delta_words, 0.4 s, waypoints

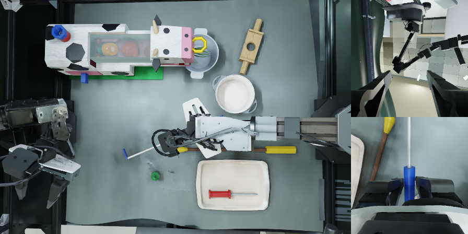R 43 770 0, 3 100 0, -39 1 92, 18. L -351 601 -167, -34 16 -93, 94 3 -34, 58. Camera 859, -5 100 3, 100 5 0

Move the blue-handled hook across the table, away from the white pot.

R left 74 down 6 away 7 ccw 6 tipleft 2 close 18 L right 0 open 1
